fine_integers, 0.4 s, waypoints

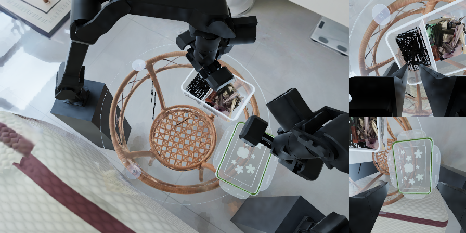R 104 -176 130, 4 16 -99, 1 -99 -16, 86. L 235 77 98, 1 1 -100, -43 -90 -1, 20. Camera -114 -41 721, 29 17 -94, 51 -86 0
10412,-17607,12987,-29818,-45,-632,8600,23522,7747,9762,-30549,6843,-68,2041

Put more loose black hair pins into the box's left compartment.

10414,-17608,12986,-29821,-23,-651,8600,21477,10193,12322,-31222,2753,3,2019
